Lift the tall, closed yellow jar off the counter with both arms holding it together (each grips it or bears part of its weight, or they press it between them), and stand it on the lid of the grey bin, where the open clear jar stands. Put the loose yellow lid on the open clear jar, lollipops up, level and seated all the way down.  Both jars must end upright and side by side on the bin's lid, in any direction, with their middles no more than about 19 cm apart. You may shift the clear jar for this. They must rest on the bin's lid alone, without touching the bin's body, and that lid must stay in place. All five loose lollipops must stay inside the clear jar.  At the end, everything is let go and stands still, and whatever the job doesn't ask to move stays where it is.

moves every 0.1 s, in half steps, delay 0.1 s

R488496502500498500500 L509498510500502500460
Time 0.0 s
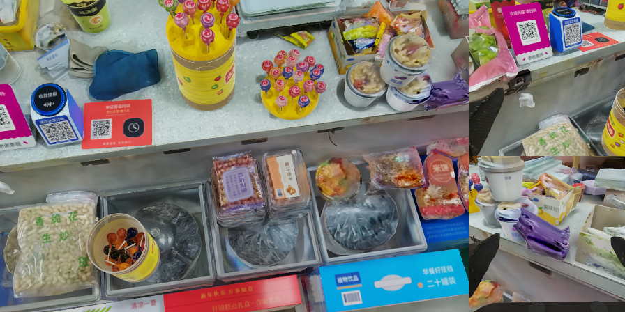C569 R639698355443525578581501559101e643719225 L360700282533529590594496467101e402698157

R473494502500494500500 L517496519500504500460
R449488504500488498500e511470494 L533494536500508502460
R432484505498484498500e517460495 L543492546500512502460
R412484506497480495500 L559490560498516502460e472476524
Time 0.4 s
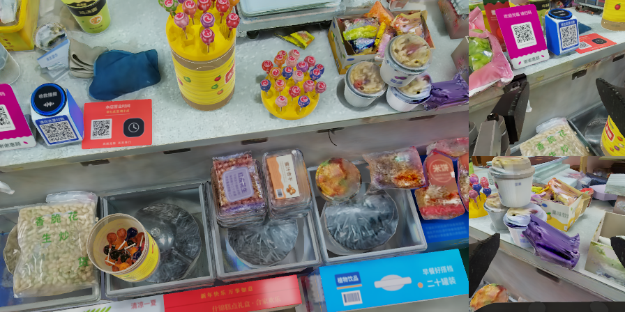C569 R633696355439524575578501563100e644716225 L364699286536529589593497463053e400697159

R399480508498478498500 L565488571498516502460e467472531
R387476508498476498500 L574490579497520504469
R383474507499474496500e518446523 L578488580497520504484
R383472507499474496500e520436528 L580488582497520504500
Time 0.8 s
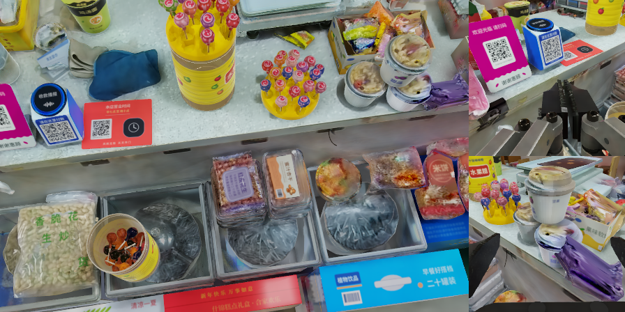C569 R613691357428526565567501574100e647709229 L377696301545531584588498453001e393693166

R383480507497474495500 L580488582500520502500
R385482510499474496500 L580488582500522502500
R382482513499474496500 L578488580497520504500
R384484516499474496500 L576486581497520504500
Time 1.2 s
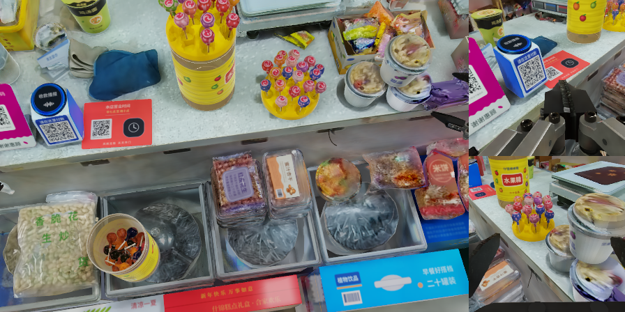C569 R586684359417528549551500586100e650695239 L394694319557533575580499439000e383689181

R386488518499474496500 L574486581498520502500
R387494522497476495500 L574488583498520502500
R390498527497476495500 L572490583499518504500
R392502531497478493500 L572490583497518506500
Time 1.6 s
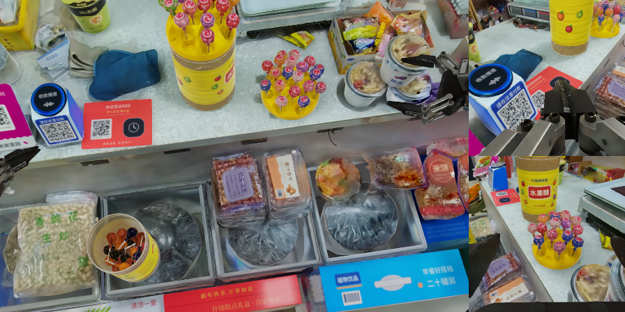C569 R565681362411529535536499593100e650680251 L408691334566535567571500430000e377685197

R395506536497482493500 L572490581495520507500
R393508537497482493500 L574490581495522507500
R394512539497482491500 L572488583495522507500
R395512546497484491500 L569488584494520509500
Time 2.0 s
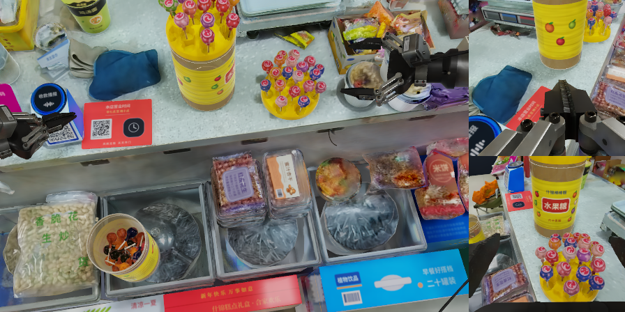C569 R543681369408533521522499598100e642664269 L423689350573540555560501420000e374678221

R397512548499484494500 L569488584494520509500
R399514548499482494500 L570488582494520509500
R401516551499482494500 L567490584496520510500
R402512553499484496500 L564488581497518508500
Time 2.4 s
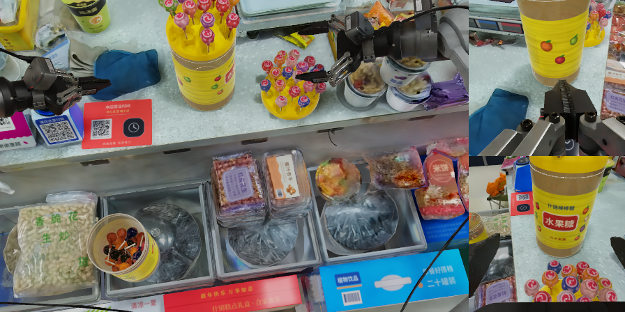C569 R521683378408538508509499600100e626654289 L439687366578547541546501411000e379671247

R404512551499486496500 L560490581495518507500
R422510546501488496500 L550492569497514508500
R435506540501490496500 L541492559497510506500
R456504531500494498500 L523492542497506504500
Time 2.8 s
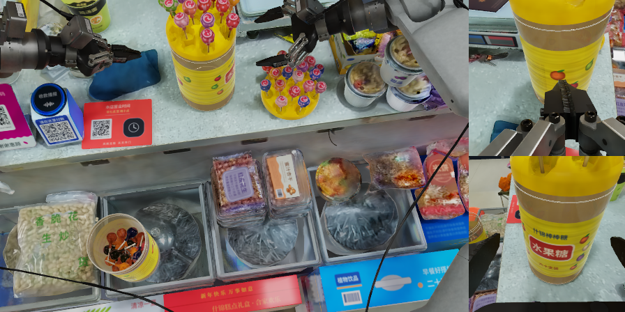C569 R501685387409541497497500600100e606653306 L452685381580553528533500406000e392665270

R468502523500496498500 L517496533499504504500
R486502514 L505498517
R493500507 L501498506e509488506
Le504488501
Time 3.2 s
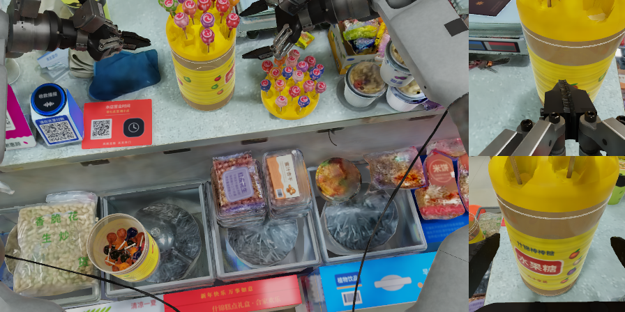C569 R497685389409542496495499600100e598654310 L455685385580554526531500405000e398663277

hold
hold
hold
hold
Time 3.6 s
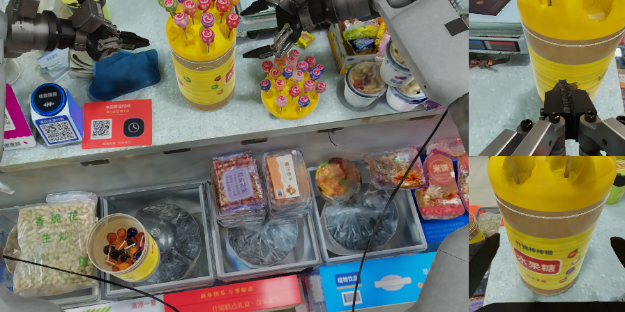C569 R497685390409542496495499600100e598654310 L455685385580555526532500405000e398662277

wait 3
R486500498 L516500501
R474500496 L528500501
R471502493 L533500497
R475502494 L527500498
R484500497 L518498499
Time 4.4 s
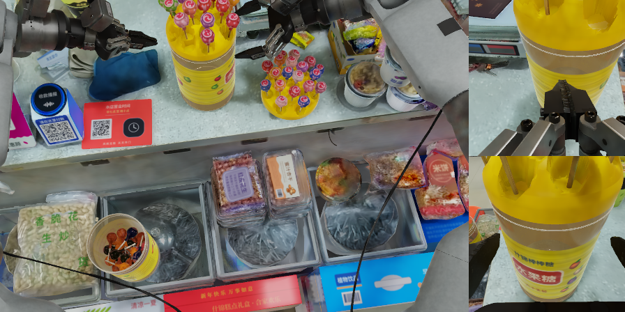C569 R493685389409542496495499600100e597654311 L459685386579555527532500405000e398662277

R488500496 L516498499
R488500498 L516498499
R486502498 L516500499
R485502495 L516500499e504486501
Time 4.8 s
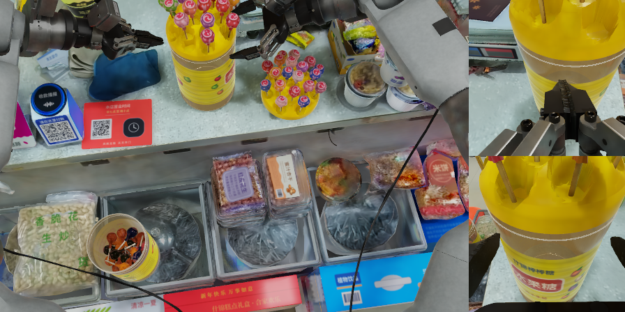C569 R490685389409542496495499600100e596653311 L462685386579555527532501405000e398661277

R487502496 L516500499e506484501
R490500496 L511504498
R494500499 L507502497
R496500499 L507500497
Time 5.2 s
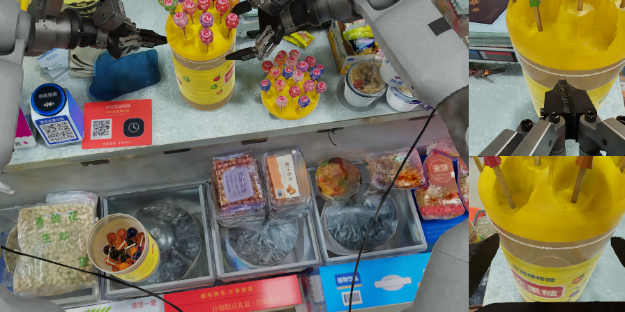C569 R489686389409542496495500600101e595653312 L464685387579555527532501405000e399660277

R496500499 L505500497
R496500499 L505500495
L505500495
L507500495
L505500495
L505500497
L505500497
L505500497
L505500497
R496500499 L507500497
R492496499 L509498497
R490494498 L511494498
R488484496 L513486496
R489474494 L515476494
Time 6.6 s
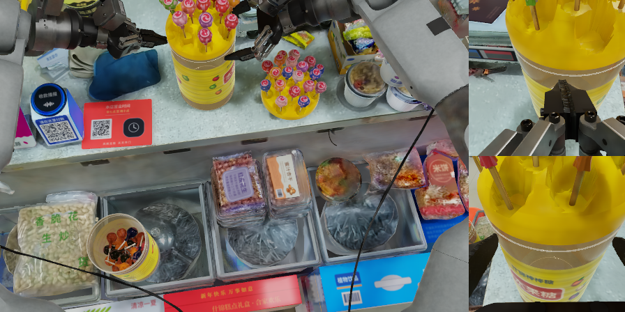C569 R488686389410542496495500600103e595653312 L464685386579555527533500406000e399659277

R490462488 L518466489
R489456482 L521460483
R488466484 L521472483
R490480488 L520484487500506498500
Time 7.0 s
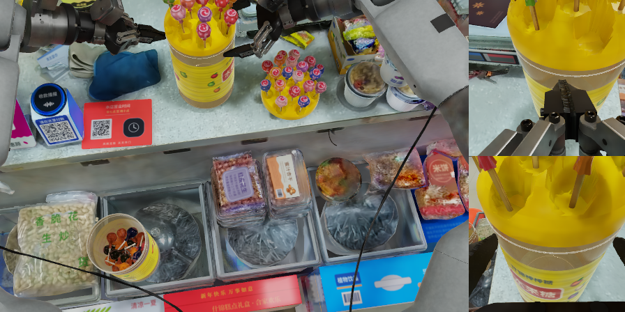C569 R488680387410543496496500600104e595651311 L463679386578555529534500406000e399657276

R491490490 L520494491500506498500
R491490492 L522494491500506498500
R491488492 L521494493
R491488492 L521494493
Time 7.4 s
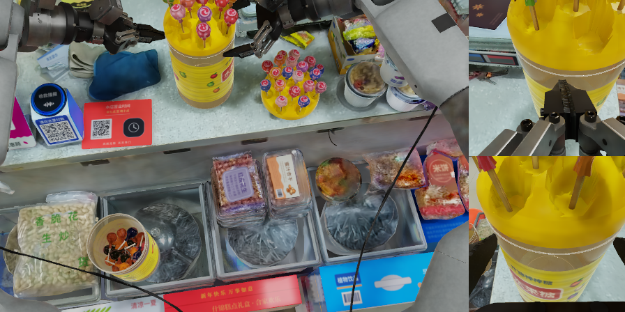C569 R487681387410543496496500600104e596650310 L463679385578555528534500406000e398657275

R491488492 L521494493
R491488492 L522494491
R491488492 L522494491
R491488492 L521494493
R491488492 L521494493
R491488492 L522494491
R490488464 L520492463500506498500
R489486433 L519492434500508498500
R488484439500498502500 L520488440500508498500
R486484437502500502500 L522488441500506498500
R486486425 L520490428500506498500
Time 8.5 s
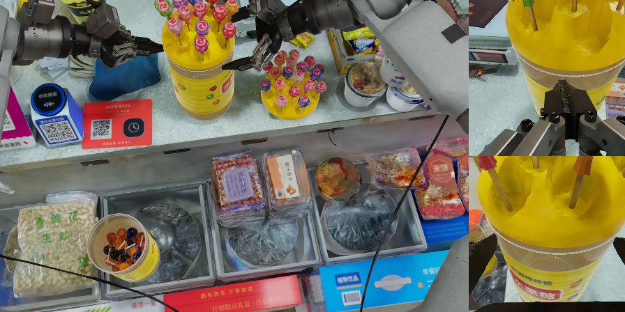C569 R487681379410543497497500600104e603648305 L463679377579555528533500406000e393657269

R484484410 L522488412500510498500
R485484441 L523488443502508498500e484484463
R485484441 L523488443502508498500e484484461
R486486425499498504506 L520490428500508498500
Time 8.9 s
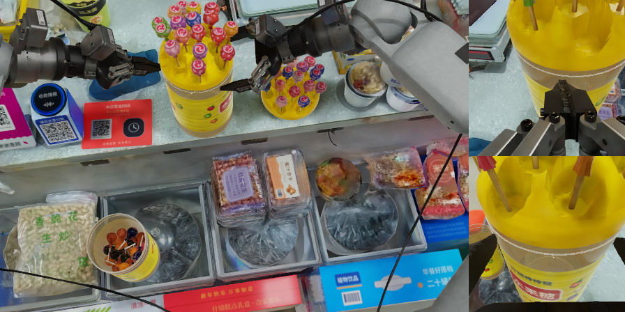C569 R486680368410543499498500600104e612647299 L462679366579555527532500405000e387658259

R488484411 L520488412500508498500
R490484438 L522490439500508498500
R490484438502498502500 L520492438500508498500
R490486423 L518492426500508498500e484496449
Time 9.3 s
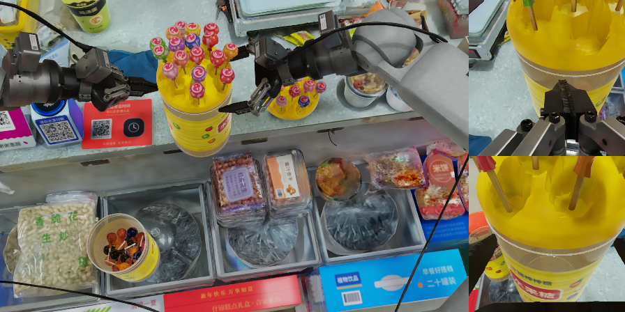C569 R486680356410543499499500600104e618647294 L462679355579555526532500405000e382658249

R490484411 L516490413500508498500e482498438
R492486440 L518492440502508500500
R487496441502498502500 L513502443500508498500
R483504428 L505512430500508498500
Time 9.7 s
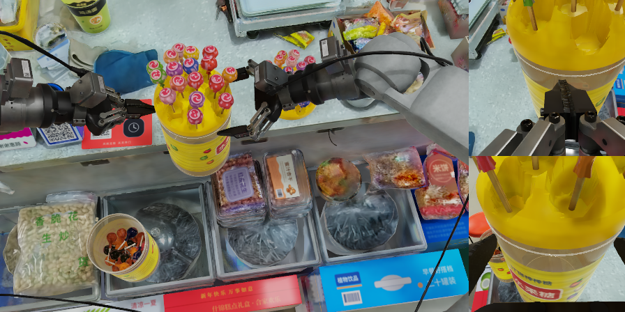C569 R486680345410543500500500600104e624648288 L462678343580555525530500405000e379659239

R481510416502500502500 L501516417500508500500
R487502443 L509508445500506500500
R482518463 L502526464500506498500
R471538469 L491546468500506498500e495512471
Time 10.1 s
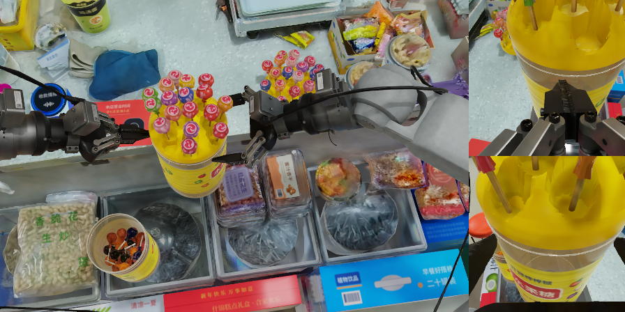C569 R483683334410543502502500600104e628649285 L459682333580555524529501404000e376664230

R468556462 L484562463498506500500e493516466
R478530472 L494538473498506500500
R478532484499500504500 L494538485498506498500
R469546491 L487552492
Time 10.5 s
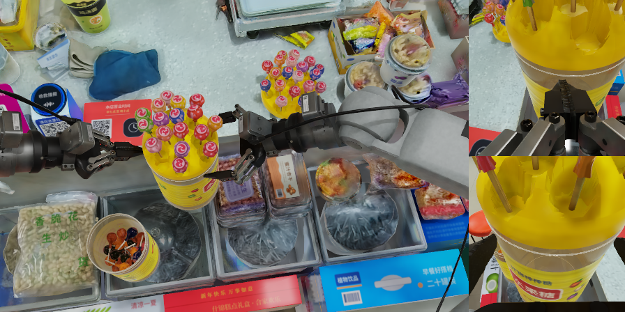C569 R479693330410543502502500600104e627651287 L455691330580555523527501404000e375667225

R465562488 L480568489
R477534490 L492542489
R481536491 L493542491498506500500
R477548494502500502500 L491554494500506500500
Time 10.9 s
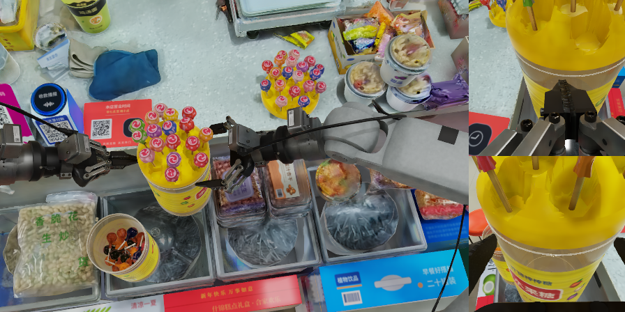C569 R475703330410543502502500600104e624653292 L451702329581555522526500404000e375670224

R473564492 L487572494
R483536493 L495544493
R487536494 L501544494500504498500
R486550498502502502500 L500556498
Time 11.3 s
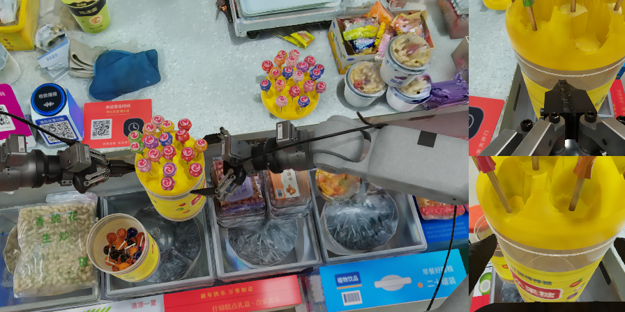C569 R471715330410543503503500600104e621657297 L447713329581555521524501403000e374671224

R485566493 L499574496
R489538494 L503546494
R492536497 L505546495498504498500
R492548501 L504558501
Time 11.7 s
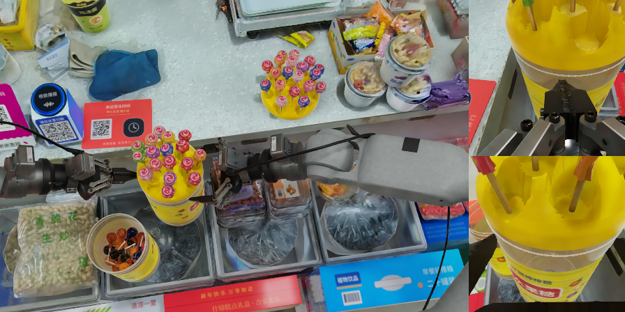C569 R470726329410543504505500600104e618660300 L446724329581555520524501403000e374673225

R492566497500502502500 L505576497
R492538497 L507548497
R492536497 L509548497498504500500
R489546502 L508556501
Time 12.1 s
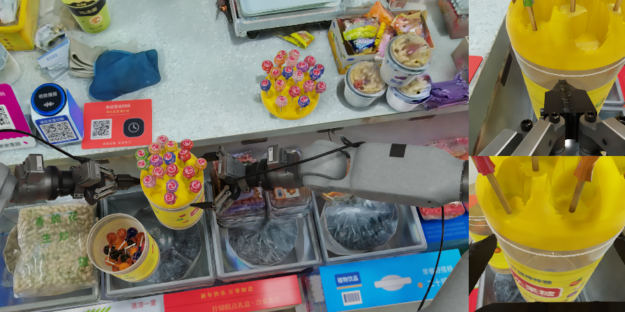C569 R470738329410544505506500600104e616665303 L446735330581555520523501403000e374673228

R490554496 L507564495
R492536497 L509548495498504498500
R492524499501500504500 L509536497
R490518500 L508532499
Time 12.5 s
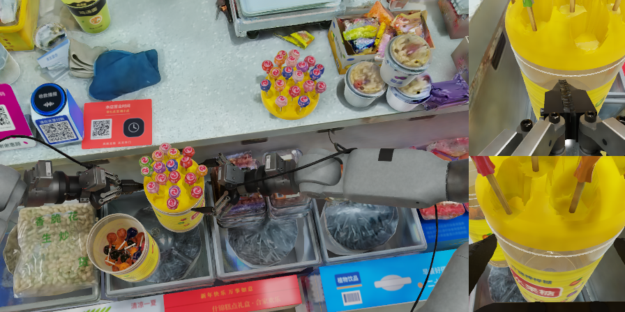C569 R469749330410544505506500600104e613670306 L445746330581555518522500402000e375674232

R490516498 L509528497
R490510498 L511522498
R490504498 L511516498
R490500498 L512514498500504498500
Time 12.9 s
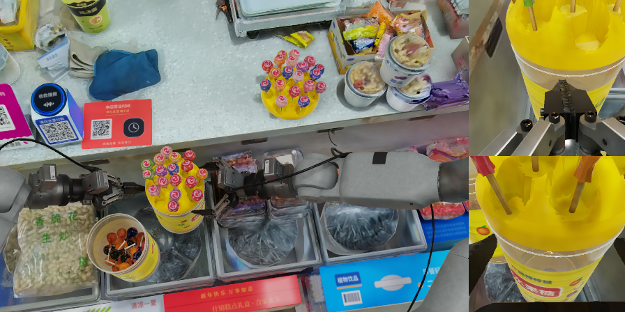C569 R469754330410544506507500600104e612673308 L445752330581555518522500402000e375675234

R490500498 L512512498
R490498498501500504500 L512512498
R490498498 L511512496
R490494498 L513508496
